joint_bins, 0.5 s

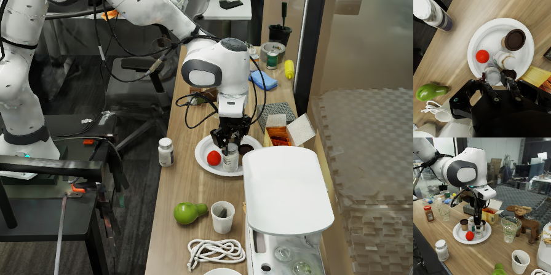R joints 11 27 -14 -113 7 139 42, 618 -25 78, 1 0 -100, 76 65 0, 40. Camera 582 -1122 973, -3 79 -61, 100 4 0

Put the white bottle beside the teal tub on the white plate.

128 128 128 129 128 126 128 169
